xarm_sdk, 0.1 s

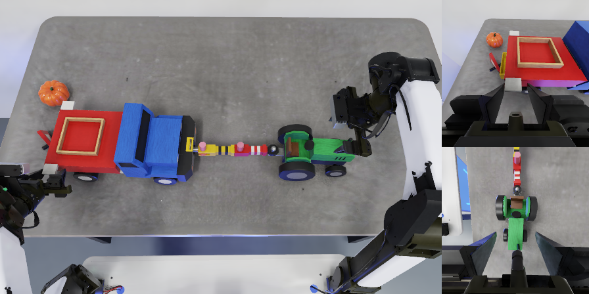R 333 -289 170, 1 27 -96, 100 -5 0, 80. L 269 401 104, 76 -7 -65, -5 -100 4, 48. Camera 9 -5 835, 41 -1 -91, -1 -100 1
right.set_servo_cartesian([333.1, -288.5, 170.5, -180.0, -15.7, 87.3])
right.set_gripper_position(775)
left.set_servo_cartesian([269.0, 401.1, 104.3, 176.2, -49.3, 0.0])
left.set_gripper_position(461)

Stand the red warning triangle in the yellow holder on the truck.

right.set_servo_cartesian([333.0, -288.5, 170.5, -180.0, -15.7, 87.3])
left.set_servo_cartesian([262.4, 401.2, 109.3, 176.4, -49.2, -0.3])
left.set_gripper_position(463)
